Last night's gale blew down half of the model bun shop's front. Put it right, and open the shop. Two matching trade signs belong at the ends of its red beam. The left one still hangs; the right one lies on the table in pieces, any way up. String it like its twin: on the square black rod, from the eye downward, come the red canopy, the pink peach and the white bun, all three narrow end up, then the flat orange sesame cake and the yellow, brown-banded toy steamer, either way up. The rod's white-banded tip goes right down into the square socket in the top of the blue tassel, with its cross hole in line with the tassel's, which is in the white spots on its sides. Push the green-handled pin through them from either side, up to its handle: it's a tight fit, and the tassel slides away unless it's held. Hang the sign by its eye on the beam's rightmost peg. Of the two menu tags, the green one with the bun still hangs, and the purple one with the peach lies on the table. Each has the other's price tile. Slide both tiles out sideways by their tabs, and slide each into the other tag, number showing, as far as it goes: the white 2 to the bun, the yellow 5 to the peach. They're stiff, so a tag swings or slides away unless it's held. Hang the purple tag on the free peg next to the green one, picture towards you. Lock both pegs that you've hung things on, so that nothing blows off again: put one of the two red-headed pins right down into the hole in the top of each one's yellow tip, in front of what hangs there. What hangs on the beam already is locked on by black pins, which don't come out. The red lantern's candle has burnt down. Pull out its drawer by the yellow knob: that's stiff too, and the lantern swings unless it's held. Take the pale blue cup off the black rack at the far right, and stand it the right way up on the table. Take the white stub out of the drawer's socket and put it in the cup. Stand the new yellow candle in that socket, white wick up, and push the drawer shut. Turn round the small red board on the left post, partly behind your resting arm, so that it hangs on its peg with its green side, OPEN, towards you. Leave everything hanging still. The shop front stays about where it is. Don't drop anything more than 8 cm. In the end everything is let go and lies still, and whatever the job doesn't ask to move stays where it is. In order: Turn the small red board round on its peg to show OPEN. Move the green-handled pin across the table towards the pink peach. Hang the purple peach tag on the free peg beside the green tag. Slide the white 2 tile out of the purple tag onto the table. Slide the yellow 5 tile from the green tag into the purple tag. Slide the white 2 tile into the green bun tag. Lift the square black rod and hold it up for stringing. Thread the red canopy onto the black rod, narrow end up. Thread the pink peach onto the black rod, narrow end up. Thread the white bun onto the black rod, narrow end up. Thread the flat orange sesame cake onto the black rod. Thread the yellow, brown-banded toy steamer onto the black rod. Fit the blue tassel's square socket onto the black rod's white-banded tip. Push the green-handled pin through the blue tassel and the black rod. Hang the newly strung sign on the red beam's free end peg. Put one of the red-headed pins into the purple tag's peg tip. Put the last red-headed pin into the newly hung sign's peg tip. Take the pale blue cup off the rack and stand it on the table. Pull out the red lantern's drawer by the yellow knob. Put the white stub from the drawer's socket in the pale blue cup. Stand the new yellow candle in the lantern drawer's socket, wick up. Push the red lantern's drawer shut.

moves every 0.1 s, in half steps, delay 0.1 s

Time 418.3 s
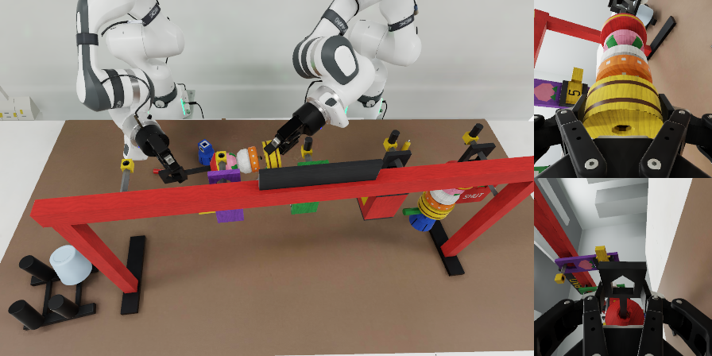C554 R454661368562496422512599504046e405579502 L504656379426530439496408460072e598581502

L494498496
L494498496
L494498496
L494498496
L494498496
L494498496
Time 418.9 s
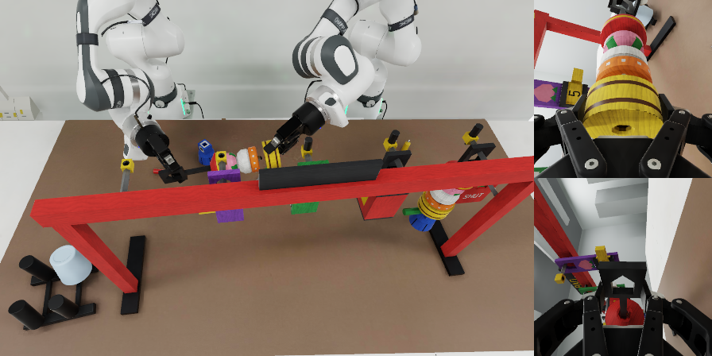C554 R454661368562496422512599504046e405579502 L504656379426530439496408460072e597581502

L496500496
L498502496
L500504494
L500506494
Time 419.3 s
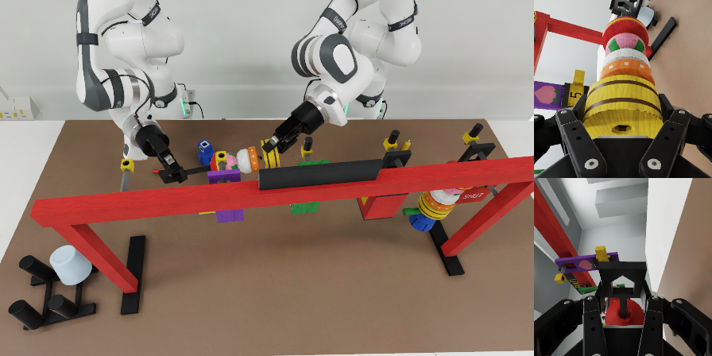C554 R454661368562496422512599504046e405579502 L504655379426530439496408460072e597581502

L500506494
L500504496
L498504498
L498504498
L498506496
L498506496
L498506496
L498506496
L496504498
L496504498
L496502498
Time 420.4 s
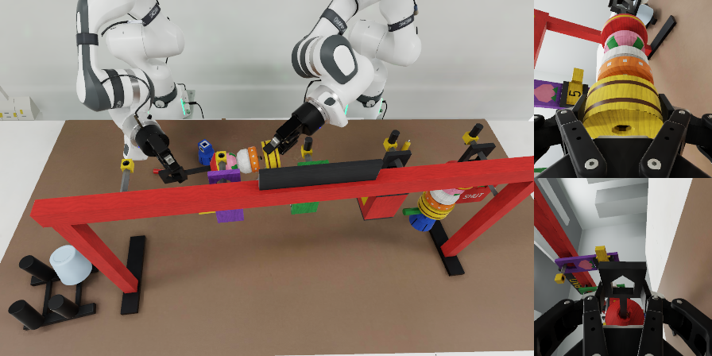C554 R454661368562496422512599504046e405579502 L504656378427530439496408460072e597581502

hold
hold
hold
hold
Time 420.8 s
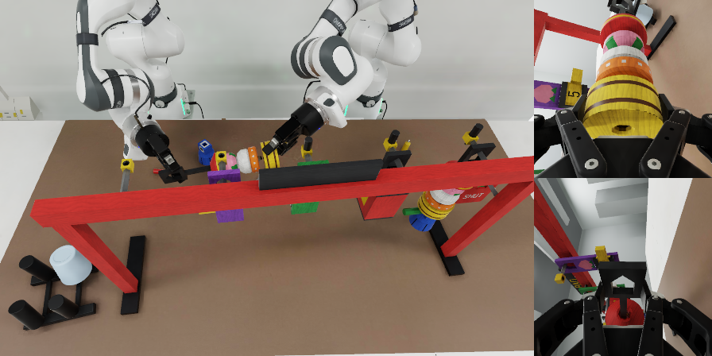C554 R454661368562496422512599504046e405579502 L504656378427530439496408460072e597582501

hold
L498498500
L496500500
L492500498
L490502498
L488502496
L486502496
L486502496
